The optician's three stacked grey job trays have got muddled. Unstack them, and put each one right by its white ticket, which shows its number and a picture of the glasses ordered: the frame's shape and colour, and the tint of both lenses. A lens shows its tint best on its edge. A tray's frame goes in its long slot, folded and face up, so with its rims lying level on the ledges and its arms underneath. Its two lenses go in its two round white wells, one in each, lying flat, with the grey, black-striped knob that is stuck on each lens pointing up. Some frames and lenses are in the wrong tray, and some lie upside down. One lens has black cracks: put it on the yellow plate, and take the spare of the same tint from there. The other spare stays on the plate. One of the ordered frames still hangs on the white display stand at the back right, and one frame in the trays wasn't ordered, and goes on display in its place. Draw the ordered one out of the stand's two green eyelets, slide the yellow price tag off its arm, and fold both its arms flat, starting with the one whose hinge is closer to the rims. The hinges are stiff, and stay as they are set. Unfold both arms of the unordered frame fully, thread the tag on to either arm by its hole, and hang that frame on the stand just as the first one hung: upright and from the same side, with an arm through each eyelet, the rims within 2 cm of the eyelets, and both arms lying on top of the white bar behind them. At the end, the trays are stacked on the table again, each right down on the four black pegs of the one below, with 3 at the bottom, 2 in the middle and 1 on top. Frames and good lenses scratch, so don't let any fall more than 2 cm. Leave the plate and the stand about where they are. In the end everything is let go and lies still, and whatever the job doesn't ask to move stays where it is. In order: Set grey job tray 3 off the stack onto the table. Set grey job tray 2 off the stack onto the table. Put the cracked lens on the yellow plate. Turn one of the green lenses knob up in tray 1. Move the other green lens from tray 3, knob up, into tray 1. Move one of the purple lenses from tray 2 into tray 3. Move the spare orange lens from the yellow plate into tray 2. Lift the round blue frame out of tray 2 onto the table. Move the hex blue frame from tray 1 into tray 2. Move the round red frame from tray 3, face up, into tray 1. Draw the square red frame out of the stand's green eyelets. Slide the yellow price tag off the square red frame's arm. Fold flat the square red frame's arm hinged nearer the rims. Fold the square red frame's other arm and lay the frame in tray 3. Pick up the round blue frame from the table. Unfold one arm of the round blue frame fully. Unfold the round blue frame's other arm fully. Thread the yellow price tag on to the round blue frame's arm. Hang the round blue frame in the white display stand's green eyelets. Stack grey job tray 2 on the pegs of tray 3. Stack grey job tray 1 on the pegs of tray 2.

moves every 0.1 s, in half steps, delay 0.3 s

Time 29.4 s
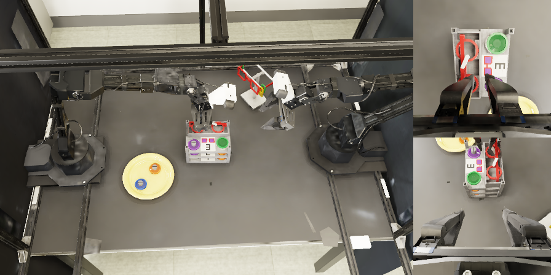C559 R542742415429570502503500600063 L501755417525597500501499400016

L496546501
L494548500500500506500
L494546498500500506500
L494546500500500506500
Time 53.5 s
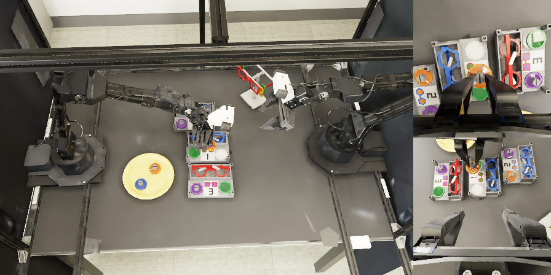C559 R542742415429570502503500600063 L501769407532595496489499401015

L420490481499512502490
L444494485499508502490
L443500482499510502490
L431502480499512502490
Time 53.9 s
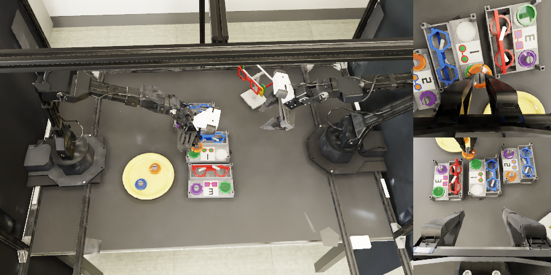C559 R542742415429570502503500600063 L490767404531595494483499402015

L421502477500514500490
L442502484500510500490
L442508484499510502490
L430514482499512504490
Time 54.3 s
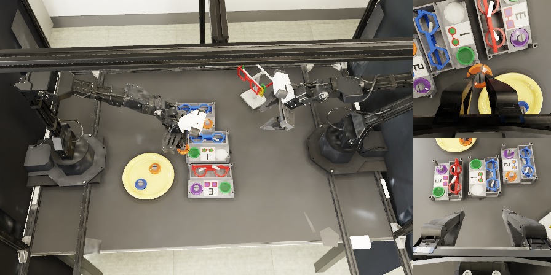C559 R542742415429570502503500600063 L479766401530595492476499403015

L419514478501514503490
L442514484501510503490
L442516484499512502490
L431520484499514502490
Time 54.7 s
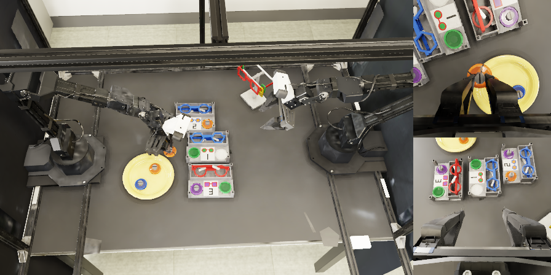C559 R542742415429570502503500600063 L468766399529595490469500405015

L419524478499516504490
L442520484499510504490
L448528484499510504490
L448536486501510504490
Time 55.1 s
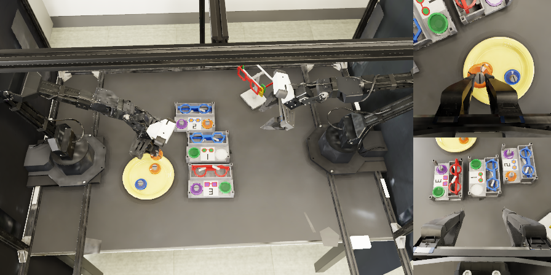C559 R542742415429570502503500600063 L456767396529595488462500408015

L450536487501510504490
L457532489501508504490
L471526492499506504490
L480528495
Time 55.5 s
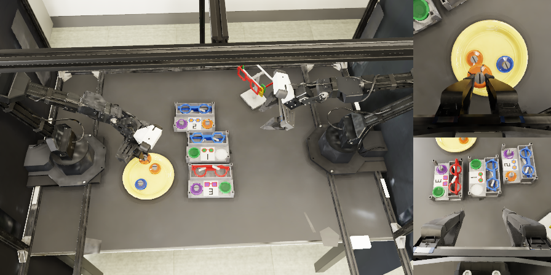C559 R542742415429570502503500600063 L447770394529595486456500410015

L486530497
L488532498
L490530499
L490530499
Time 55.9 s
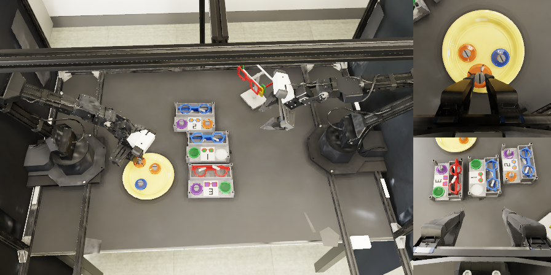C559 R542742415429570502503500600063 L443774392529595485452500412015

L489530496
L488530498
L488526498
L490520499
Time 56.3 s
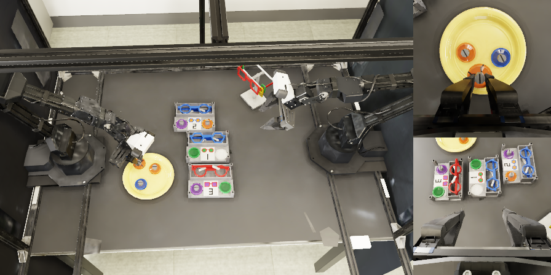C559 R542742415429570502503500600063 L443776392529594485453501412015

L492516499
L492514497
L492514497500502506490
L494510498
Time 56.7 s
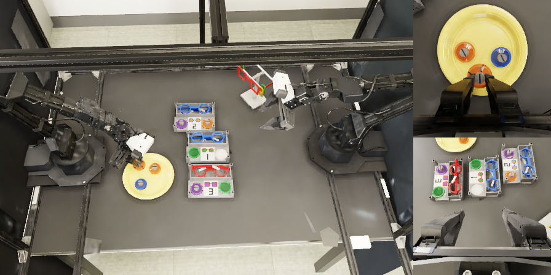C559 R542742415429570502503500600063 L442778392529594485453501412015

L494506498
L498502499
hold
hold
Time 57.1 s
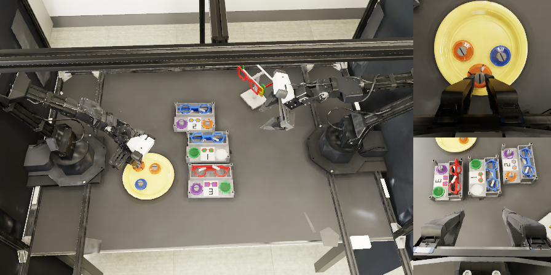C559 R542742415429570502503500600063 L442780392527595485452500412015

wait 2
L528500486501496498490
L554500472501494496490
L559496470499496496490
L562500467500496494490
L562506469499494496490
L559506465499494496490
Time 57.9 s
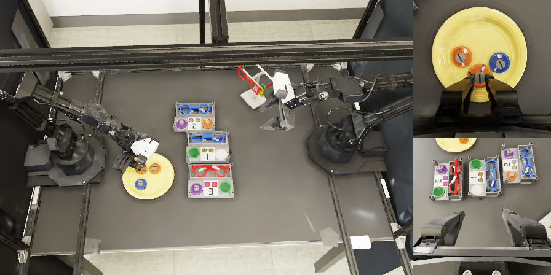C559 R542742415429570502503500600063 L445781389526595485454499411015

L548504472499496496490
L536508481
L527512488
L522510491
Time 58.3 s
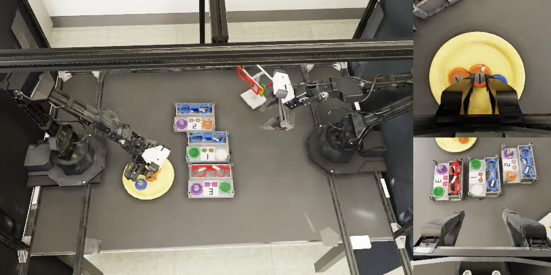C559 R542742415429570502503500600063 L453784384527595486457499410015

L520506492499496496490
L515504495
L510504497
L505506498501500498490
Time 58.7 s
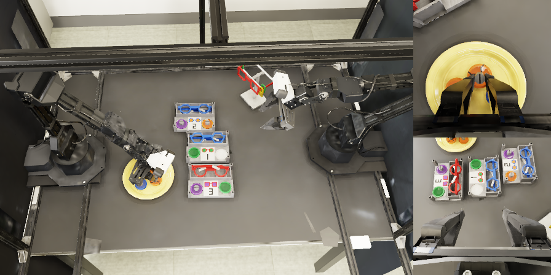C559 R542742415429570502503500600063 L456788382527595487458499409015

L498506499
L496504501
L496500501
hold
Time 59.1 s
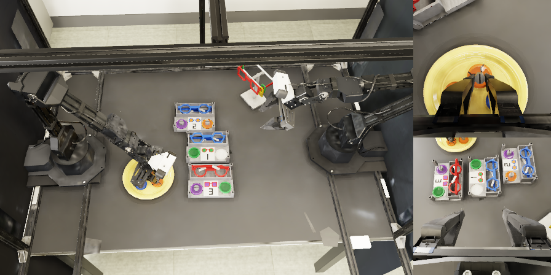C559 R542742415429570502503500600063 L457789382528595487459500409015

hold
hold
hold
hold
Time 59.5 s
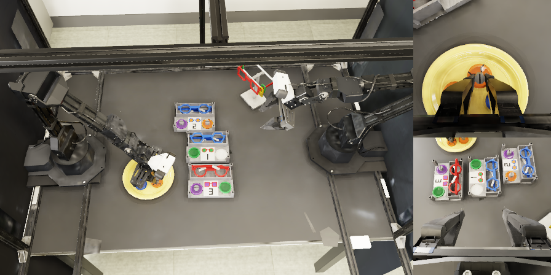C559 R542742415429570502503500600063 L457790382528595487458500409015

hold
L500498500499500502514
L500500500499500502512
L502498501500500500509
L504496499
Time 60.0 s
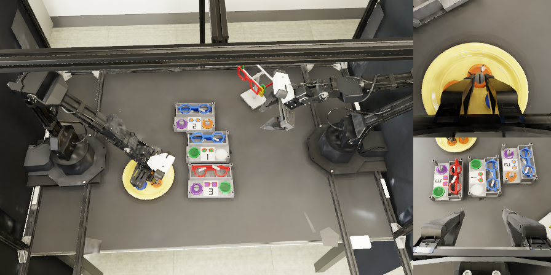C559 R542742415429570502503500600063 L456790382528595487459500409016

L504496499
L506496500
L511472500499500496500
L516448497498500493500
L516424503498496495500
L515412512499490497500
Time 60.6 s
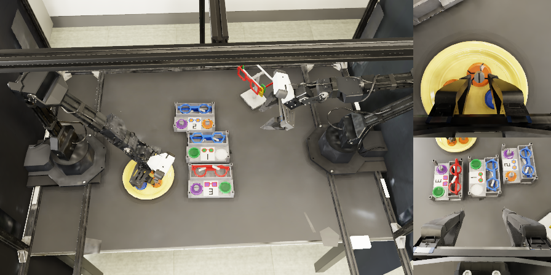C559 R542742415429570502503500600063 L456790382527595487458500409026

L521430524499478504500
L529452531498468506500
L538470537498462506500
L542478538498458506500
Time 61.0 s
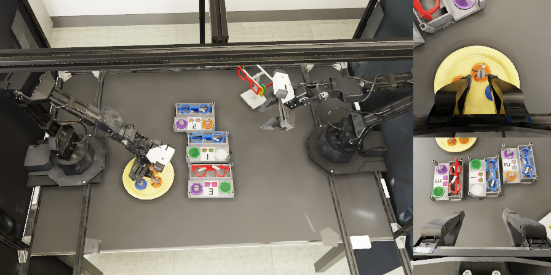C559 R542742415429570502503500600063 L458778382529595487461499408026

L544484539498458506500
L546488539497458508500
L546492539497458508500
L548494540497458508500
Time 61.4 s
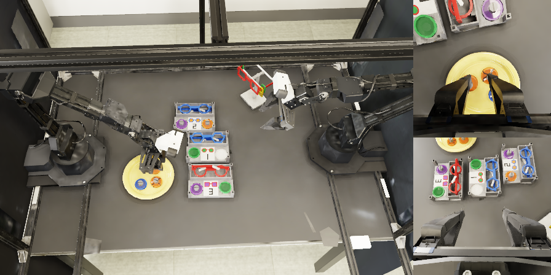C559 R542742415429570502503500600063 L464772388528596492484497401026

L546498537499458508500
L546502539499458508500
L546504539502456507500
L548506540502458507500
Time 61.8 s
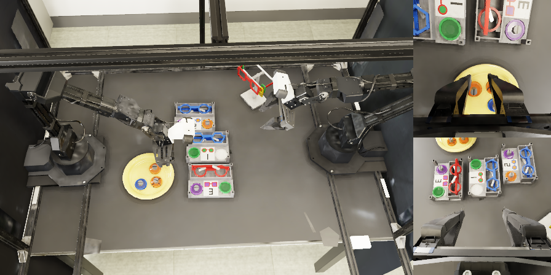C559 R542742415429570502503500600063 L471771394525597497511495401026

L548510540502458507500
L547512542502458507500
L533508533502472505500
L524512528502478505500
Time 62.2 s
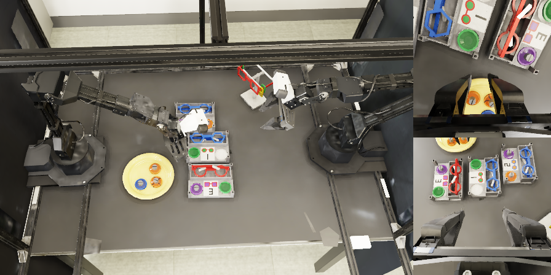C559 R542742415429570502503500600063 L479772401520598503537496407026

L523514525503478503500
L519520524502478505500
L516512520503484503500
L514510515502490501500
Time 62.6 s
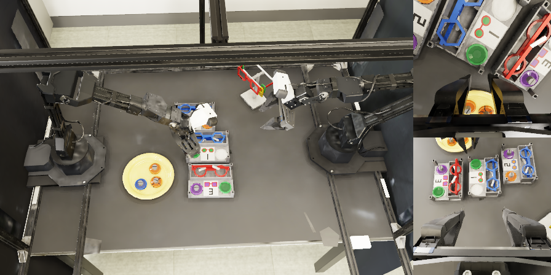C559 R542742415429570502503500600063 L484775405515599507554498416026

L513508511503494499500
L512512508
L512510508501496498500
L512510508501494498500
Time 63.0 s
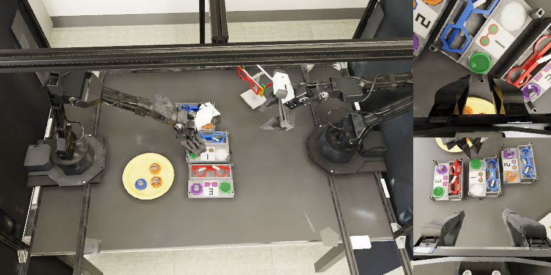C559 R542742415429570502503500600063 L486779408512599509561500420026

L512510508501494498500
L510504508
L507500509
L506496506
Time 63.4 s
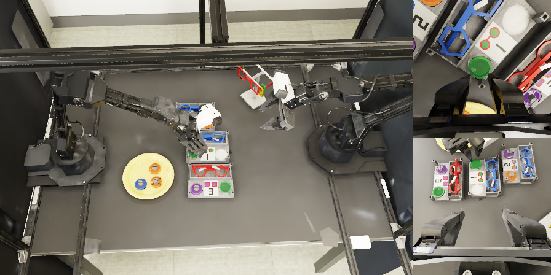C559 R542742415429570502503500600063 L487781408512599510562500422026

L506494506
L504494506
L504492506
L502496505
L503496503
hold
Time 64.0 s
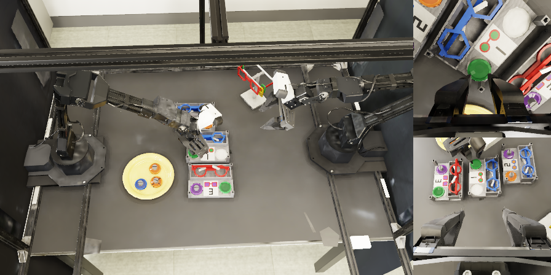C559 R542742415429570502503500600063 L488782409512599510563500422026

hold
hold
hold
hold
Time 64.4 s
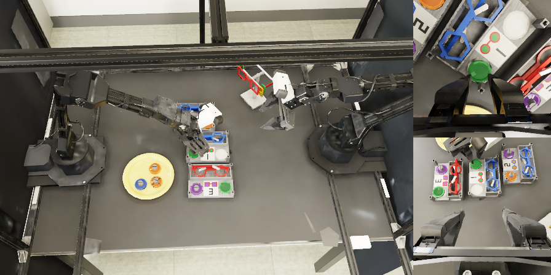C559 R542742415429570502503500600063 L488782409512599510563500423026

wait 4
L498500499500500500526
L498500499500500500526
L500500500500500500515
hold
hold
hold
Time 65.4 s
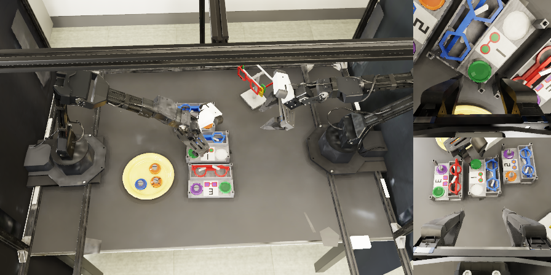C559 R542742415429570502503500600063 L488782409512599510563500423050

hold
L492506499
L487514500501500504500
L485526499
L489534500
L491532501
L490532499
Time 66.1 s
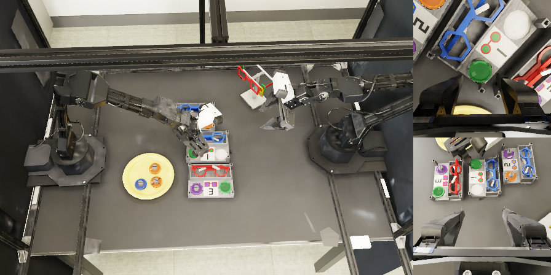C559 R542742415429570502503500600063 L488782409512599510564500423051

L489530500
L492530499
L492524499
L496514499500500500500
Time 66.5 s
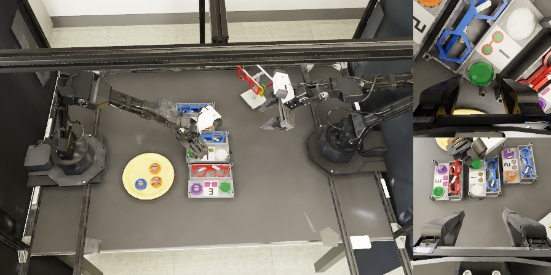C559 R542742415429570502503500600063 L488786409512599511564501423051

L504506499
L500506500
L500504500
L500504500
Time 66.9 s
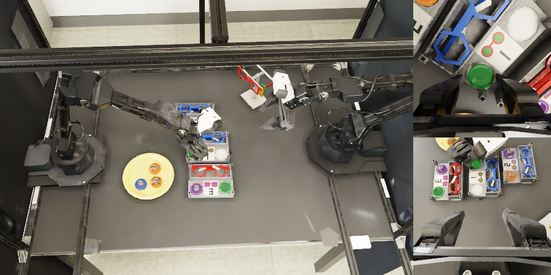C559 R542742415429570502503500600063 L488788409513599511564500423051

L500504500
hold
L500504500
hold
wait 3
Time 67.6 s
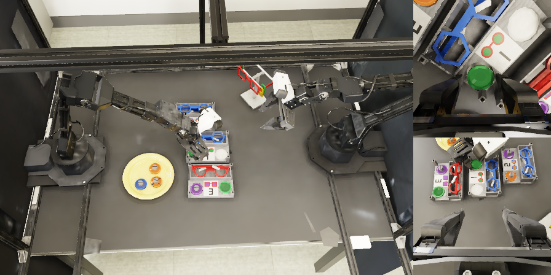C559 R542742415429570502503500600063 L488788409512599511564500423051

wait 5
R500500500500500500465 L500502500500500500460
R500502500500500500465 L500500500501500498460
R499500502500500500478 L500500500500500500461
L499500502500500500461
L498500499500500500461
hold
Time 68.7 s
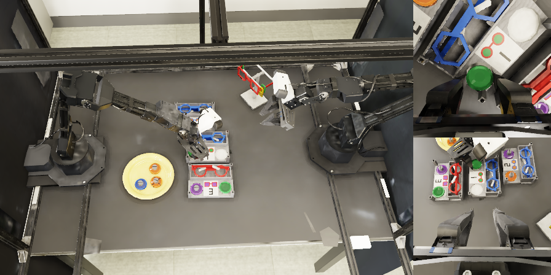C559 R542742415429570502503500600030 L488788409512599511564500423040

hold
R496500499500498511500 L506482500499500496490
R492500499500498523500 L513462500500500494490
R482494498501498534500 L511434500501500492490
R473490497501498540500 L508412501501500492490
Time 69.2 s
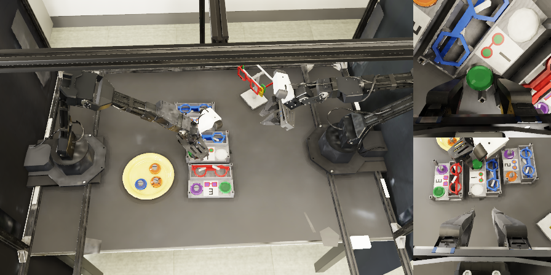C559 R542742415428570501502500600028 L488788409512599511564500423040

R482492498501498528500 L506432500500502494490
R480496497501498528500 L504444499499506485490
R473498499501498534500 L500446500499510478490
R467498497499498538500 L502444501501514466490
